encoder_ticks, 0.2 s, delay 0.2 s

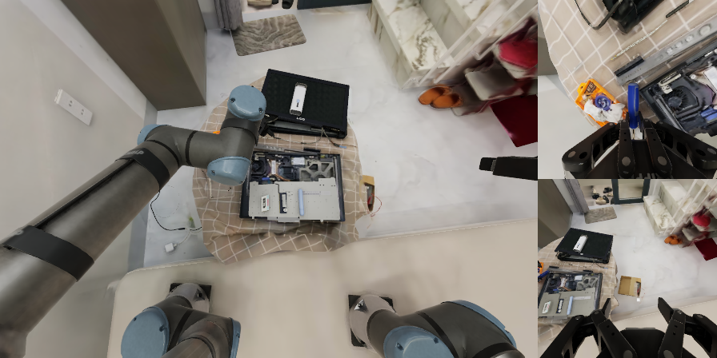R joints -72 -54 -111 -78 81 15, 374 -370 325, 48 -1 -88, 0 -100 1, 88. L joints -98 -100 -111 -60 107 26, 496 177 33, 4 29 -96, -57 -78 -26, 20. Camera 228 23 628, 32 4 -95, 5 -100 -3
1225,1438,788,1158,2972,2221,88,931,910,787,1371,3266,2348,20

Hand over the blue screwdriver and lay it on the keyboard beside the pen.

1225,1438,788,1158,2972,2221,88,931,934,811,1326,3266,2348,0
